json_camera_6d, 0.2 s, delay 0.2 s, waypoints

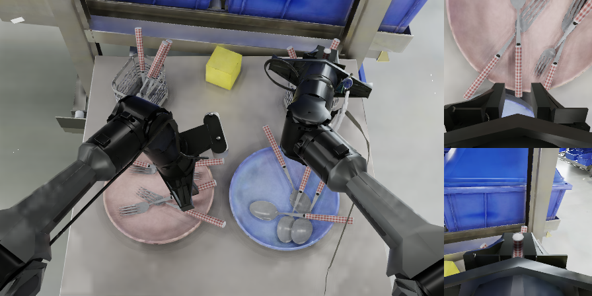R 177 -158 794, 30 -61 73, 94 30 -13, 11. L -59 55 832, 23 41 88, -25 -85 46, 32. Camera 860, 3 -44 -90
{"right": {"position": [0.177, -0.158, 0.794], "rotation": [0.146, -0.731, -0.666, 0.944, 0.305, -0.128], "gripper": 0.011}, "left": {"position": [-0.059, 0.055, 0.832], "rotation": [-0.942, 0.323, 0.089, -0.248, -0.851, 0.462], "gripper": 0.032}}

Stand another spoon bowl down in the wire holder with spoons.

{"right": {"position": [0.178, -0.143, 0.817], "rotation": [0.148, -0.728, -0.669, 0.935, 0.323, -0.145], "gripper": 0.000}, "left": {"position": [-0.059, 0.055, 0.832], "rotation": [-0.942, 0.325, 0.088, -0.250, -0.851, 0.462], "gripper": 0.032}}
